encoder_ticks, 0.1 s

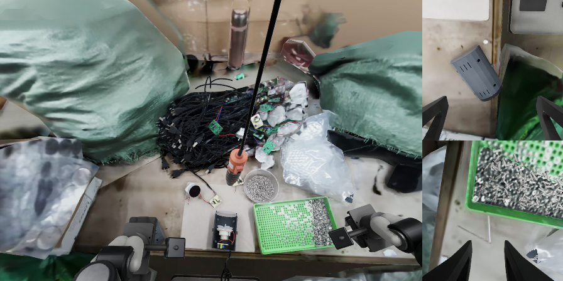R joints -11 91 -22 -117 -15 -4 -66, 373 -384 92, -1 -1 -100, 95 32 -2, 32. L joints -55 73 -74 -141 -6 58 -58, 309 184 153, 1 1 -100, -100 -2 -1, 89. Camera 296 8 788, 46 3 -89, 3 -100 -2
1924,3085,1802,716,1882,2000,1298,32,1420,2874,1203,447,1983,2713,1391,89

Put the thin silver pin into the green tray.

1931,3074,1810,737,1872,1976,1306,33,1420,2874,1203,447,1983,2713,1391,89
